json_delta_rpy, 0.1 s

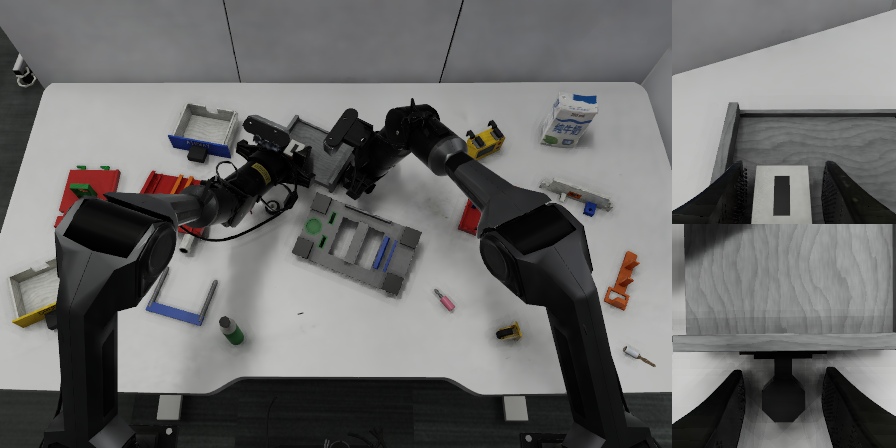R 474 -11 17, 17 34 -92, 89 -45 -1, 41. L 512 99 47, 77 -41 -49, -47 -88 -1, 39. Camera -14 16 840, 43 1 -90, 2 -100 0

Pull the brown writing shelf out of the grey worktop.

{"left": {"position": {"x": -0.2, "y": -0.3, "z": -0.7}}}
